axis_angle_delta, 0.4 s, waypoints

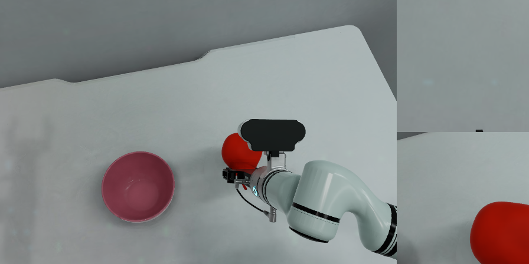R 349 -137 73, 46 5 -88, -18 -97 -15, 49. L 508 302 259, 96 -15 22, -19 -97 17, 62. Camera 116 13 811, 42 -10 -90, -24 -97 0

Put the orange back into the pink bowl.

right position: 0.1 7.6 7.5; rotation: 0.69 0.50 -0.52 25.8; gripper: 4.0
